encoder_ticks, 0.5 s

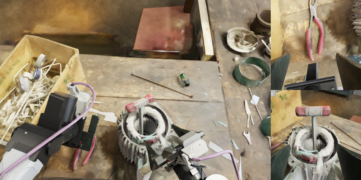R joints 40 22 26 -6 8 0, 212 -84 259, 85 53 -3, 53 -85 0, 87. L joints -16 64 56 -53 -1 -3, 233 165 157, 47 -12 -88, -23 -97 0, 85. Camera 30 -11 839, 48 0 -88, 4 -100 2
2501,2300,2348,1983,2137,2051,87,1860,2774,2688,1439,2031,2018,85

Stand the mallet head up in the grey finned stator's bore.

2504,2299,2356,1977,2145,2051,87,1860,2774,2688,1439,2031,2018,85
